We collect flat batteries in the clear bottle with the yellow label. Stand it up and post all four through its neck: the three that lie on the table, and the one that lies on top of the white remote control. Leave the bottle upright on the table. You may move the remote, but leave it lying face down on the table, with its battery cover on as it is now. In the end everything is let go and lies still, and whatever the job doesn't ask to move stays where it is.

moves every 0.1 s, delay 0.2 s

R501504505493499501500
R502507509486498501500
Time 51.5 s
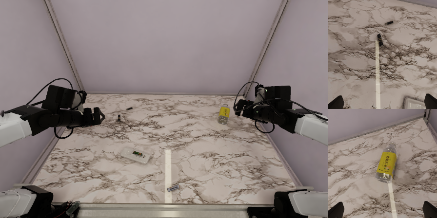C540 R590611389495557582597524490095 L424615374520568570597474497094

R504512518480497502500
R507511524479497503500
R508515527478496503500
R507521526477495503500
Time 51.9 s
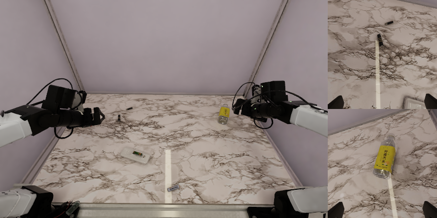C540 R592616394494569572596523486095 L424615374520568570597474497094

R506522527477495504500
R506523526477495505500
R506522525476496506500
R506523524476497506500
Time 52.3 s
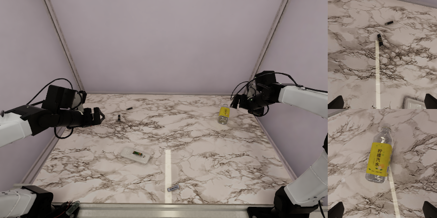C540 R594624405490584554596523482095 L424615374520568570597474497094

R506523522476497507500
R505523517477498508500
R504517507481498507500
R502514501483499507500
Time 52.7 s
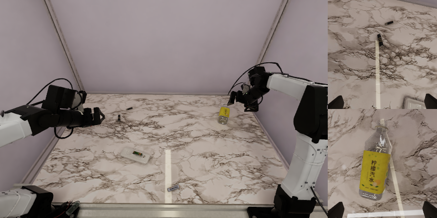C540 R597632417484592536594524478095 L424615374520568570597474497094

R501510498485500507500
R500507502487500507500
R501508501488501507500
R501507496490501506500
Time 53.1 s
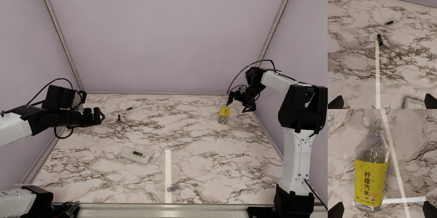C540 R598636421480595524593526474095 L424615374520568570597474497094

R500505494491502507500
R500503495492504507500
R499502499493505508500
R500505500492506508500
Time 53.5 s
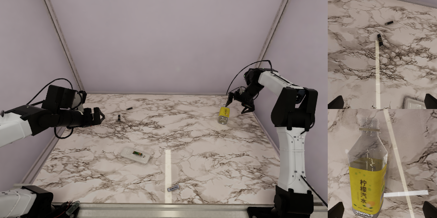C540 R599639421476596517591528471095 L424615374520568570597474497094

R499505498492507508500
R499503496493505507500
R499499493495504505500
R499496494497502504500
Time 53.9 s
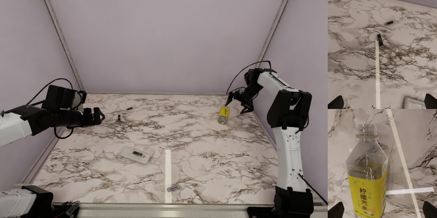C540 R599642424472595514589531466095 L424615374520568570597474497094

R499495495498502503500
R499495495498502503500
R500495496498502502500
R500496497
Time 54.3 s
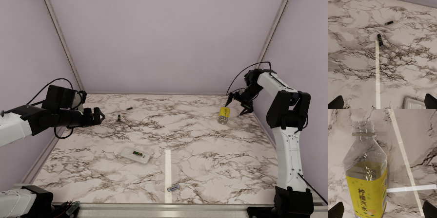C540 R598642423470595513587532464095 L424615374520568570597474497094

R500496499
R500497501
R500498501
R500498502
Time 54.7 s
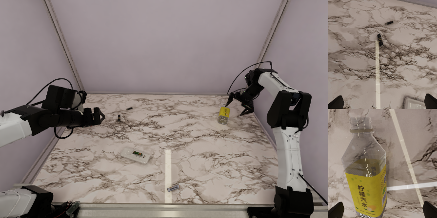C540 R599641422469594511586533462095 L424615374520568570597474497094

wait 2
R499496501501499499500
R498490502503499499500
R496486504503499499500
R494483505504499498500
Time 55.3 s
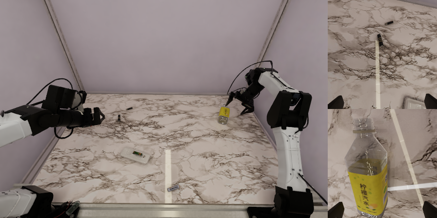C540 R599640422469594513586533462095 L424615374520568570597474497094

R494487506504499498500
R495499505502499498500
R495508503501499498500
R495509504501499498500
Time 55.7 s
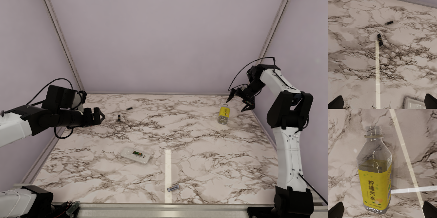C540 R599636424470594516586534463095 L424615374520568570597474497094

R495509504
R495505504502499498500
R495504503502499498500
R495504502
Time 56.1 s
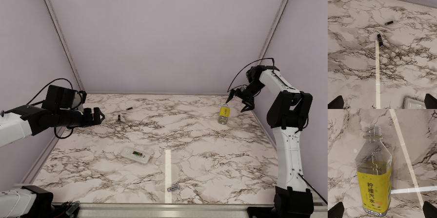C540 R599637424470594517586535463095 L424615374520568570597474497094

R495500502501499498500
R496497503502499497500
R496497502502499498500
R498497502
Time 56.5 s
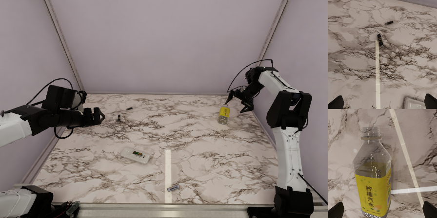C540 R598639424470594516587534463095 L424615374520568570597474497094

R501497501
R503496500
R503494499
R502495499
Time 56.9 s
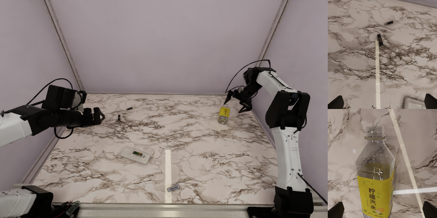C540 R597640425471594516587533464095 L424615374520568570597474497094

R502496499
R501498500
R501501499
hold
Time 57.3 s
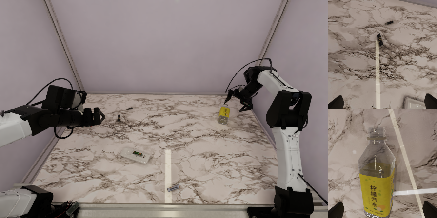C540 R597638425471594518587533465095 L424615374520568570597474497094

hold
hold
hold
hold
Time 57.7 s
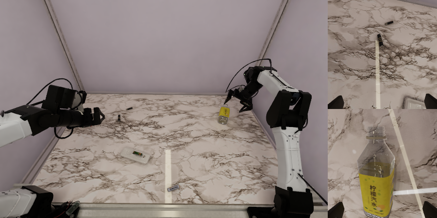C540 R597638424471594517587533465095 L424615374520568570597474497094

R494501503
R488502505
R485504509
R483507513
R485513517
R489525515495499500500
R494533508494500500500
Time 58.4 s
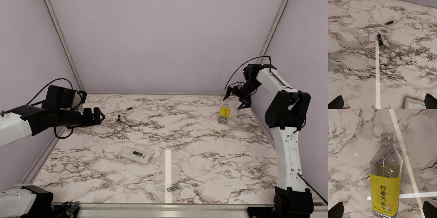C540 R593633429471593524587536467095 L424615374520568570597474497094

R497532496491500500500
R497525491491500500500
R497516494494500499500
R497514497496500499500
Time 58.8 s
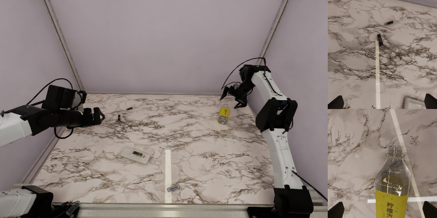C540 R593638432471593522587535467095 L424615374520568570597474497094

R498514498496500499500
R497514498496500500500
R497515498496500500500
R497514497496500500500
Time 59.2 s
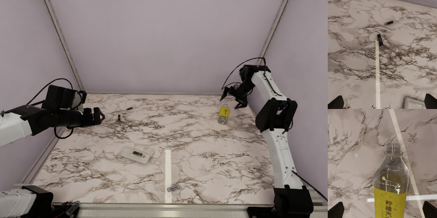C540 R593638432472593522587535466095 L424615374520568570597474497094

R498509498
hold
R501496501
R501496501
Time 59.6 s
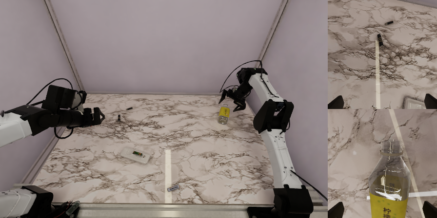C540 R592643431471594518588533465095 L424615374520568570597474497094

R501497501
R501497501
R501497501
R501497501
R501497501
R501498501
R501498501
R501498501
R501498501
R501498501
R501498501
R500498501
R500498501
R500503499501500500490
R501509495500500500490
R501509497500500500493
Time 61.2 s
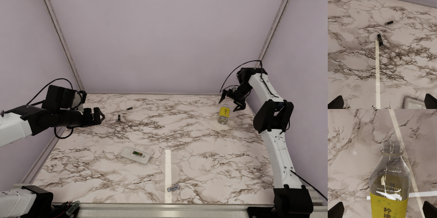C540 R592642431471594518588533465092 L424615374520568570597474497094

R500510499
R500498517509499500500
R500500513507499500500
R500504507504499500495
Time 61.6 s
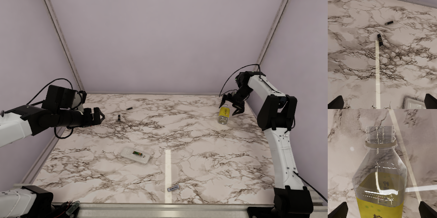C540 R592648429471595515588532464086 L424615374520568570597474497094

R499507504502499500495
R499508503
R499506503
R500509503
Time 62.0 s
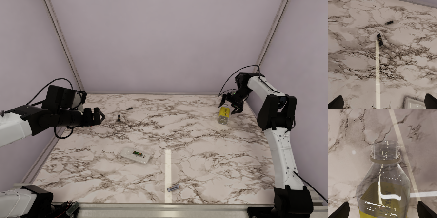C540 R592649431471594517588533465081 L424615374520568570597474497094

R500511502
R500512501
R499512500
R499512499
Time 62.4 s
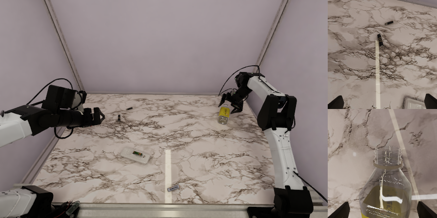C540 R592649432472594519588534465081 L424615374520568570597474497094

R499512499
R500512498
R500512498
R500512498
R499511497497499500500
R499510498
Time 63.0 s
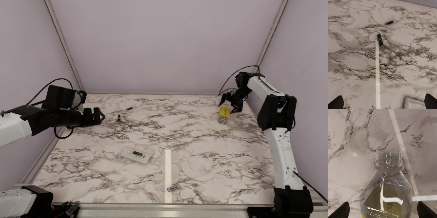C540 R592649433472594520588534466081 L424615374520568570597474497094

R499508498
hold
R500493500
R500492500
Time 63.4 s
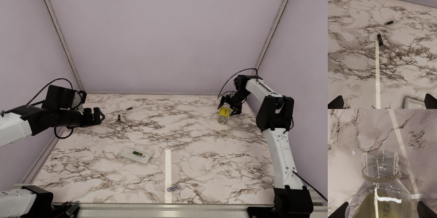C540 R592654432471594517588533465081 L424615374520568570597474497094

R500494500
R500496499
R500497500
hold
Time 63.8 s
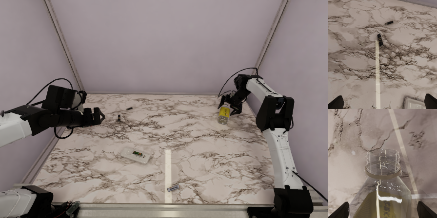C540 R592652432471594517588533465081 L424615374520568570597474497094

hold
hold
hold
hold
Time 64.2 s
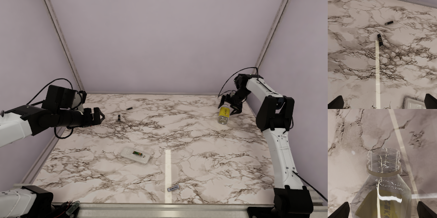C540 R592652432471594517588533465081 L424615374520568570597474497094

R500500500500500500466
R500500500500500500466
R500500500500500500478
R500500500500500500488
R500500500500500500488
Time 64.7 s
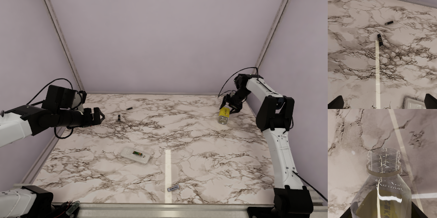C540 R592652432471594517588533465060 L424615374520568570597474497094

R500500500500500500488
R499494497 L500505504499499502488
R499488494 L501510507498497503488
R495480488504495498490 L502517515497496505480
R491471482507490496490 L505519523497495506488
R483463476512483494490 L507518532498494505481
